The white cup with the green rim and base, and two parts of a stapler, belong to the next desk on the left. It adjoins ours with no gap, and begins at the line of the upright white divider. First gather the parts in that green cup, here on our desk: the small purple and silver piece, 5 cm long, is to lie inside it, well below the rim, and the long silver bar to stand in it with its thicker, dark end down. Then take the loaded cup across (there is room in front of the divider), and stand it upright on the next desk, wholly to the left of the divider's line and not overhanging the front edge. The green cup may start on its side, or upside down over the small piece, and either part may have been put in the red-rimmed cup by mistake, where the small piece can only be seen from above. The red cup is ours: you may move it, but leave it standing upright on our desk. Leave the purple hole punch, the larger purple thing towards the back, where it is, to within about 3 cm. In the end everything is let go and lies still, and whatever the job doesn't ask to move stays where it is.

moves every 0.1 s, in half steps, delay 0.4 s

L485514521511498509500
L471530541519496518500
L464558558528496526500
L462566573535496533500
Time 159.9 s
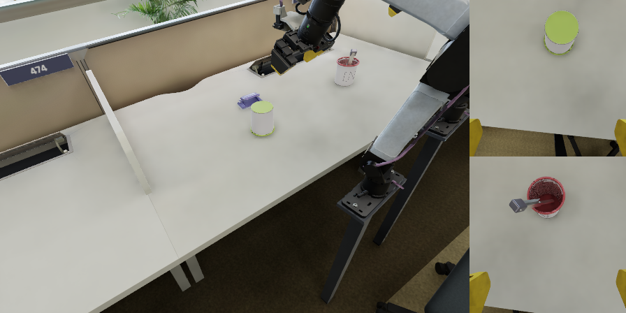C543 R634574503468588534576502565094 L531577415473590535578499562094

L460576578540494537500
L458578583541494538500
L458576580541494535500
L461570577540494534500
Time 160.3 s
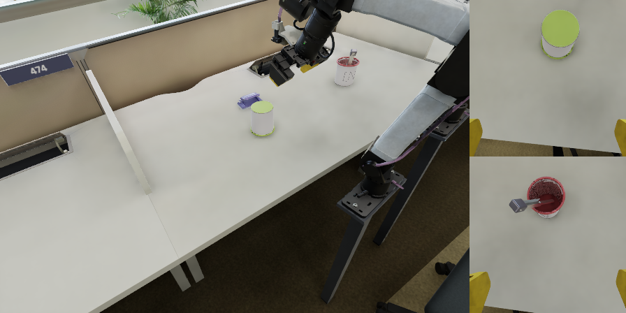C543 R634574503468588534576502565094 L530591420471587539579499562094

L471556559530494526500
L481548544521496518500
L479514534517496514500
L479494524514496512500
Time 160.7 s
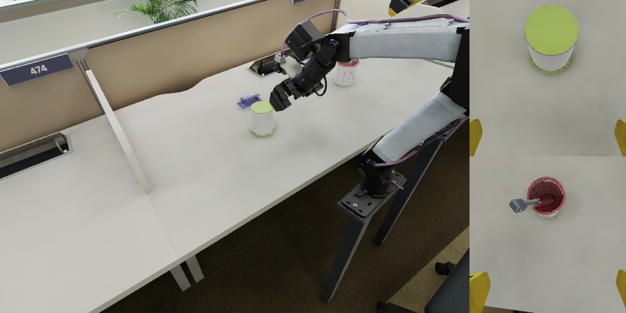C543 R634574503468588534576502565094 L529614428464580547579499562094

L482480519512496510500
L486480514511498509500
L489486509508498506500
L494488508505498507500
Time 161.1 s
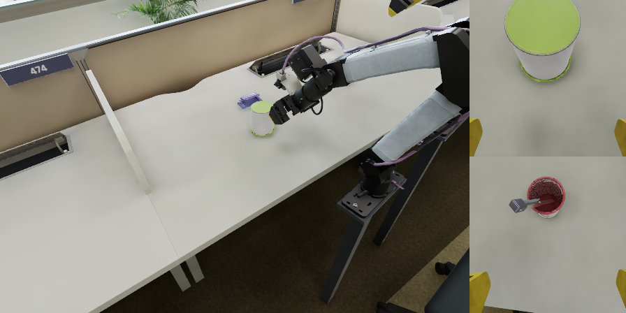C543 R634574503468588534576502565094 L529622432460576551578499562094

L495492506
L497494503
L497496500
hold
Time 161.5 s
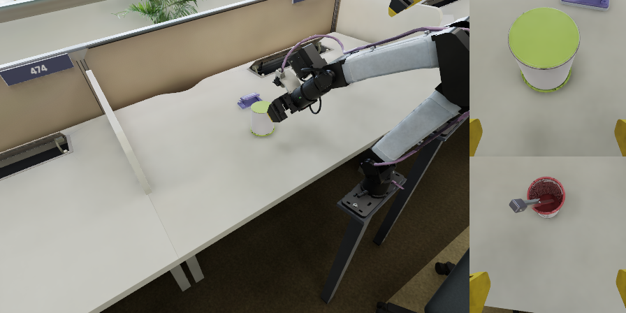C543 R634574503468588534576502565094 L527620433458573553578499563094

hold
hold
L484512515503500503500
L468526531508500506500
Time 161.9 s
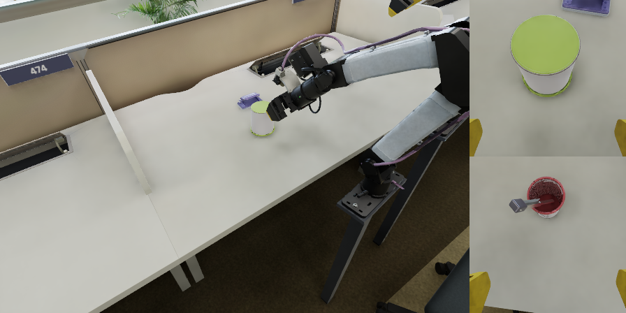C543 R634574503468588534576502565094 L527620434457572554578500563094

L459550542506500505500
L457568545
L458558546502502501500
L458544546502502501500
L461522546
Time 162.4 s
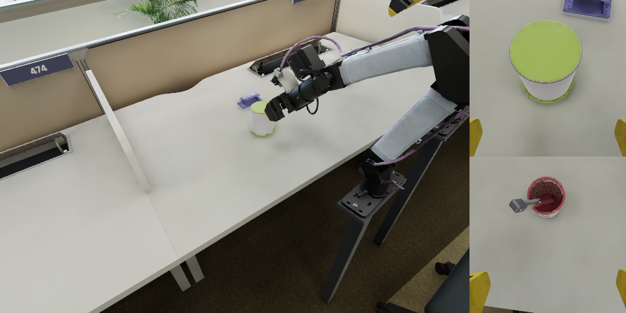C543 R634574503468588534576502565094 L524624437456571554578500563094

L460502547505502504500
L459488549506502505500
L461486546
L465490544
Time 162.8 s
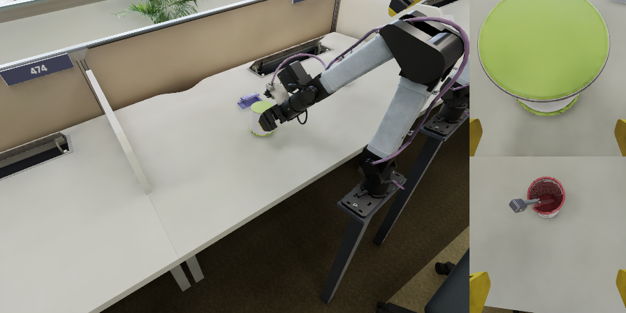C543 R634574503468588534576502565094 L520636441458575552578500563094

L468492541
L475494529
L484496518
L492500509
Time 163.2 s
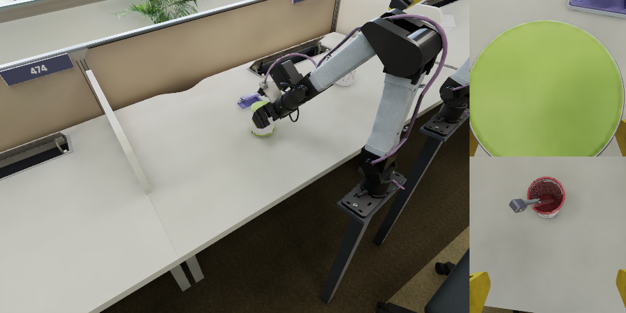C543 R634574503468588534576502565094 L515635447457573553578500563094

L494502508
L494502508
L494502508
L495502506
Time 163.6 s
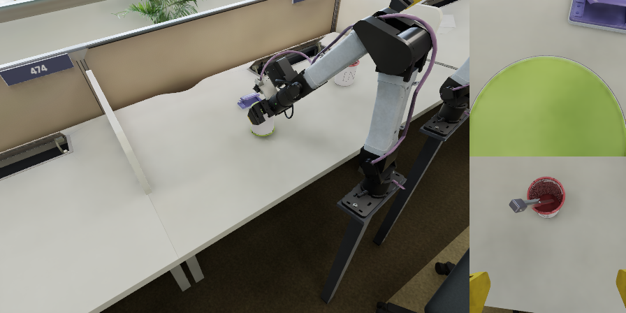C543 R634574503468588534576502565094 L512634450456572554578500563094

hold
hold
L503504500
L503504500
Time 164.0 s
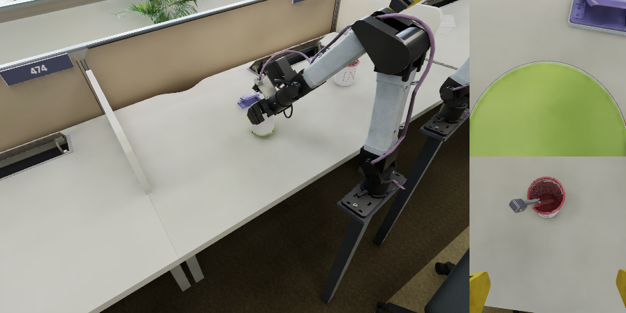C543 R634574503468588534576502565094 L511634451456572554578500563094

hold
hold
hold
hold
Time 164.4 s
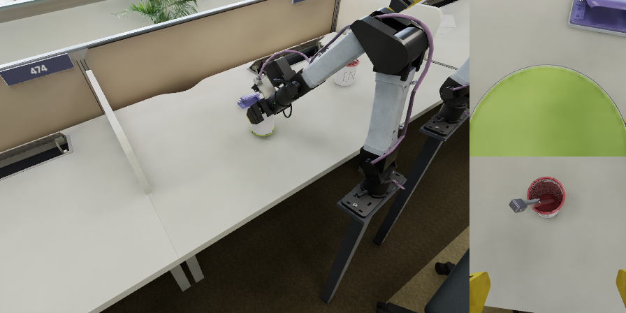C543 R634574503468588534576502565094 L511635451456572554578500563094

L503502497498500499468
L505506494495500496468
L512486486494498492481
L517466480490496487481
L531432479491482471481
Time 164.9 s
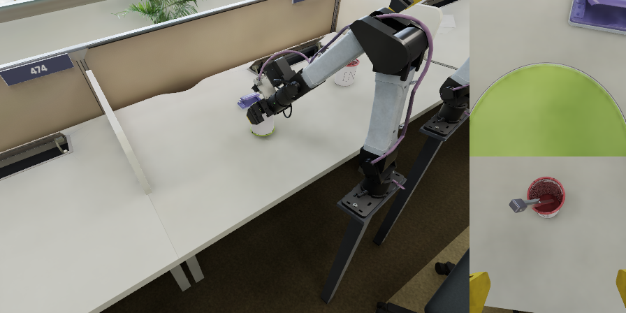C543 R634574503468588534576502565094 L511635451457572554578500563083

L544400482495468459490
L556394495501448443490
L575414501503436429490
L589456500498430416490
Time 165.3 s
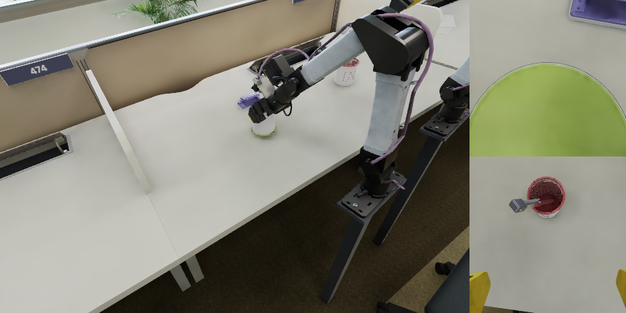C543 R634574503468588534576502565094 L513633449461578549577498564083

L593490498494428408490
L595516499492430401490
L595522502492430401490
L594518509495430404490
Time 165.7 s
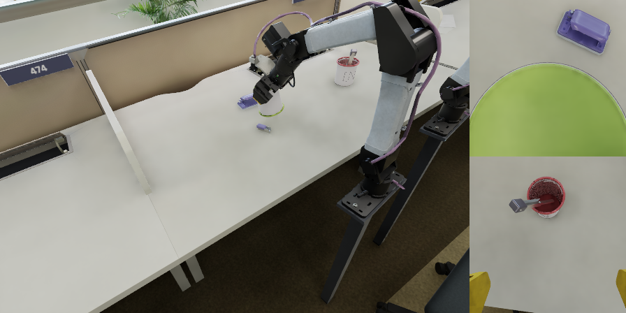C543 R634574503468588534576502565094 L518612455469584546557477579083

L592514518498430407490
L590514524501432406490
L587516527502432405490
L583522532502432405490
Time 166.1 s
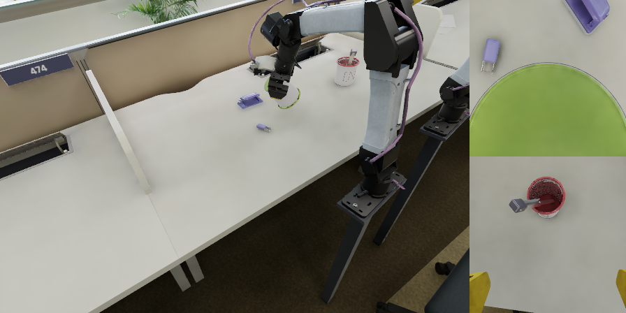C543 R634574503468588534576502565094 L529614458495592538515463592083

L582526536502434405490
L581546535502436405490
L579560533502440408490
L570570528502450420490
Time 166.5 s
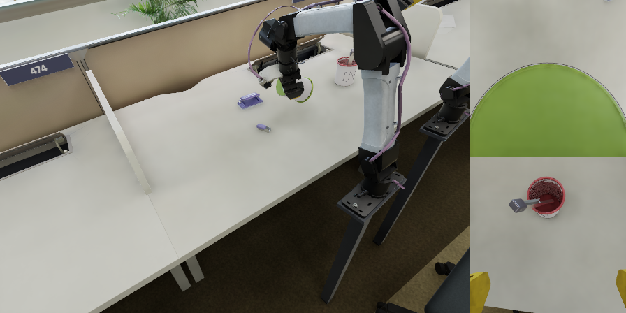C543 R634574503468588534576502565094 L539616463520588543470464588083

L557570525503460434490
L541564519505472454490
L529560512505482470490
L523556504503490479490
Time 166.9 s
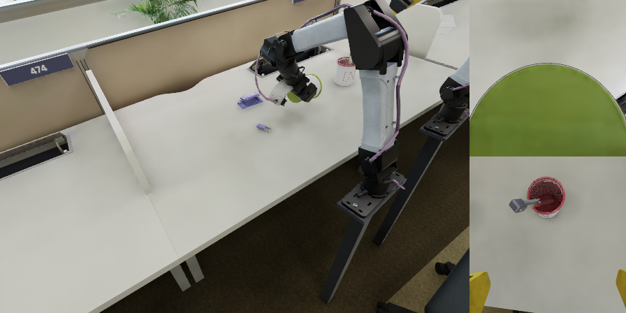C543 R634574503468588534576502565094 L549627466539577551434485573082

L523558498499496483490
L521540497499498486490
L521522494498500487490
L518510491498500490490
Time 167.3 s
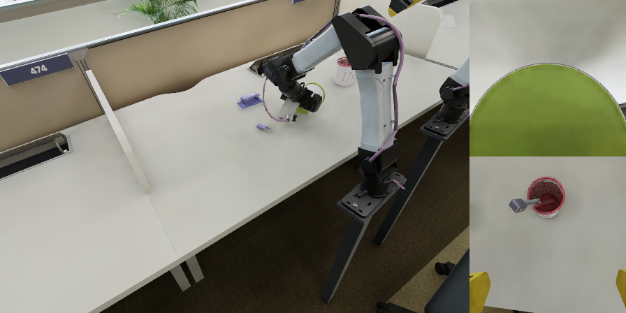C543 R634574503468588534576502565094 L553638467544570556424496565082

L520510488496500489490
L520508488496500489490
L520510488493500489490
L519508487495500490490
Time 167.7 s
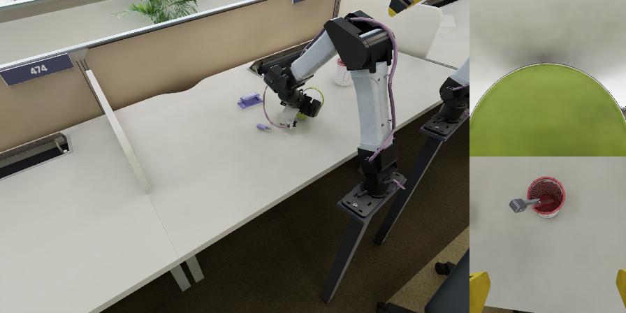C543 R634574503468588534576502565094 L553642468545569557424496565082

L515508489494500492490
L509506489495500493490
L504506493
L502504494
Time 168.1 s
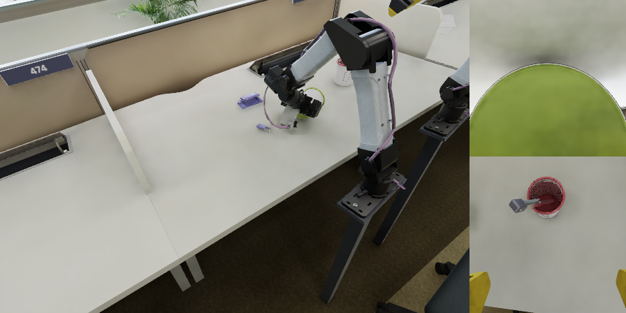C543 R634574503468588534576502565094 L554642468546568557424497565082

L501504496
L501504496
L500504497
L500504497
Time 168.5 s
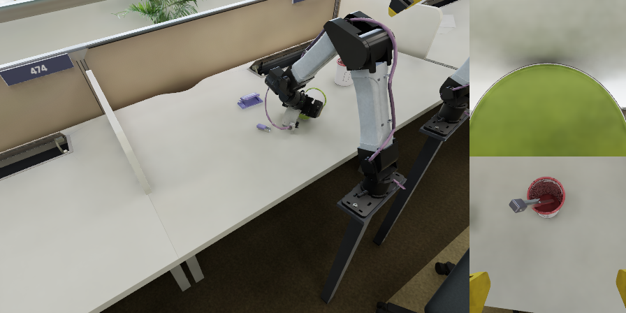C543 R634574503468588534576502565094 L555642467548567557424499565082

L498504499
L498504499
L498504499
L498504499
L497502497
L497502497
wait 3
R502500501500504500500 L501504496497500500514
R503500503499508502500 L502504494494500500513
R485514495487528502500 L505478491493500499511
R467528490479544503500 L505446494
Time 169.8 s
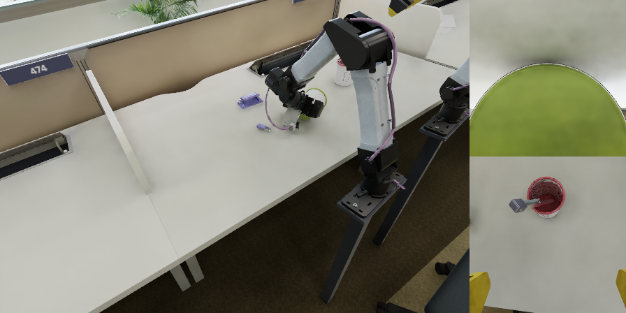C543 R634574503468588534576502565094 L556642467549567557424500565082

R431550476466562503500 L496414489504504501500
R411566466458574503500 L486388488510506503500
R399574459451582503500 L461370462515512507500
R397574457448588500500 L442372432515514510500
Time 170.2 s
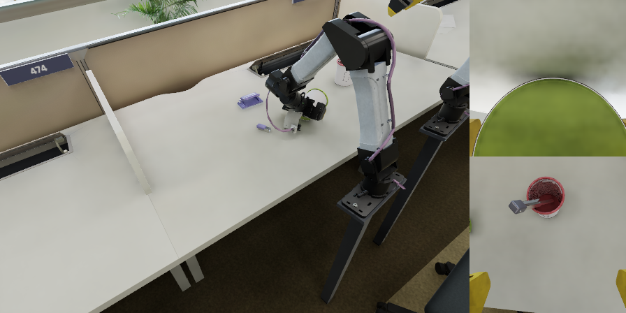C543 R632575502470589534581505559094 L557645463550570551424508564094

R394570457448590500500 L437376410514536530500
R391568455448590500500 L451380406514560549500
R391568449448590500500 L466384416514580567500
R386568445445588500500 L472390421513588574500
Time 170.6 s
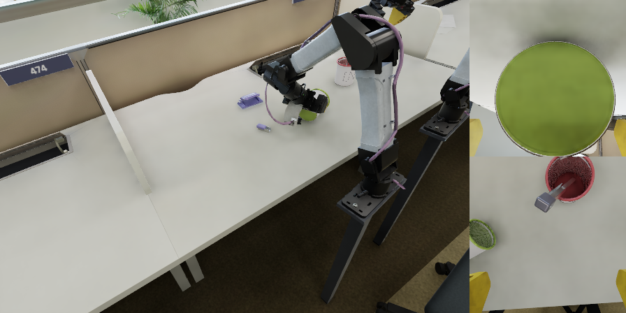C543 R613587496478596518594516530094 L552632458550571549425507566094

R383568443443586499500 L475396421512592578500
R382568444443586499500 L468400420511590580500
R388564447446578499500 L465400421511590583500
R394560449449572498500 L463398424511590583500
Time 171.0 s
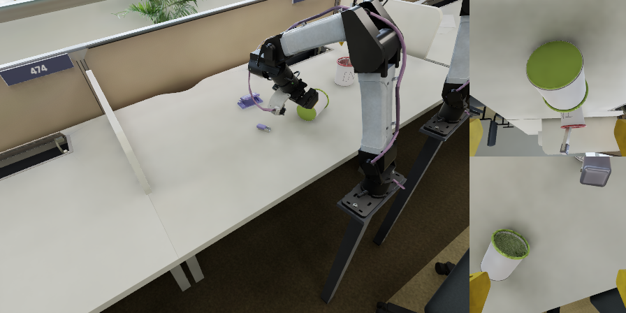C543 R594599490483599502598517487094 L544617447544581538448488585094

R416550457460556498500 L459396428511590586500
R436542464470540495500 L456396431511590586500
R465524473480524496500 L456394434513590587500
R484510481487514497500 L457392437513590587500
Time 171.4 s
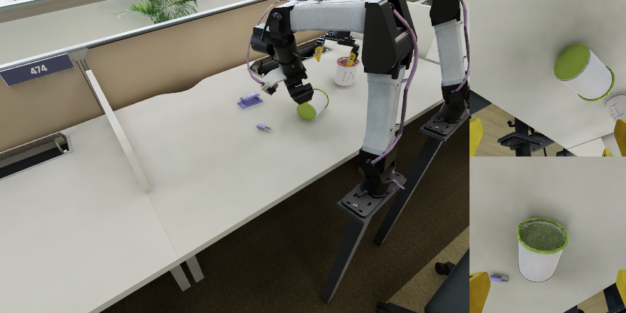C543 R576611484481597484585508449094 L540605436526593525495475597094

R496502486493508496500 L459394444514586585500
R500502487494504495500 L460394448512582584500
R502502488495502496500 L464408459514562570500
R502502488495500496500 L468420470515546560500
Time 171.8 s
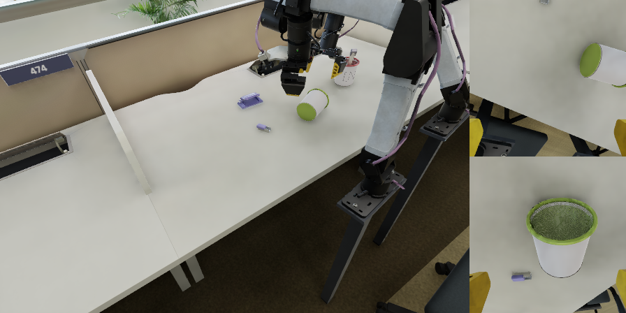C543 R568616481477595477576502435094 L536592425502597523544478587094

R503504487495500493500 L472442489513530543500
R503506490497500495500 L476456503512520532500
R505506491 L480466512513512524500
R507506495 L480466512514506520500
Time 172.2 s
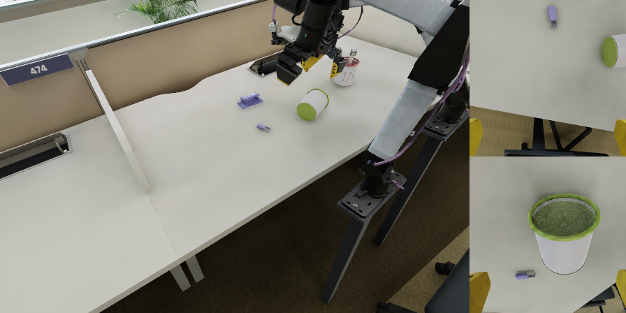C543 R567616481476594477575502434094 L534582415483594528573492568094

R507504498 L481468513514504520500
R506504500 L482468511516504519500
R506504500 L485470511514502517500
R503504500 L488476508511502512500
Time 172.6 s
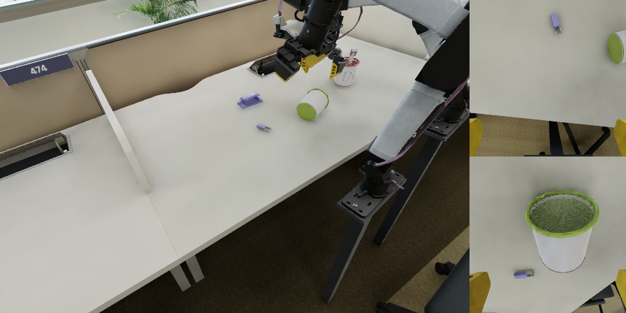C543 R567616480478594476575501434094 L533580414481594530578496563094

R503504500 L491486508506500508500
L495494506
L496498505
hold
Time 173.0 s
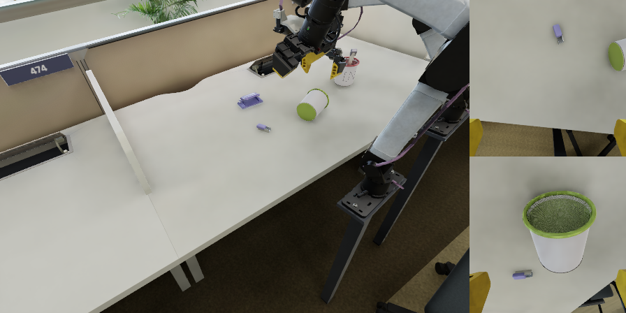C543 R567616479478594475575499434094 L532577415474590534579499562094

hold
hold
hold
R488520490502494504500
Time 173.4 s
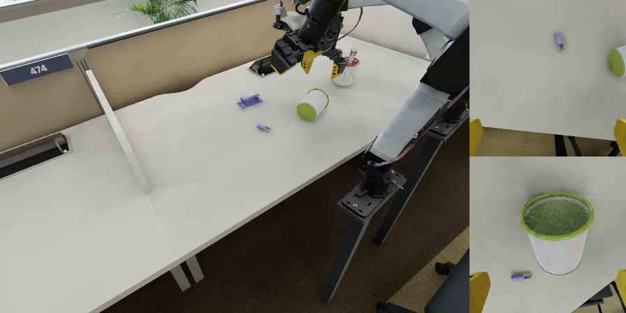C543 R568617479479594475575499434094 L530576416472589535579500562094

R475542476504488508500
R471560470504488508500
R466560471505490510500
R470550485505494512500
R474546496505498512500
R479540503505498510500
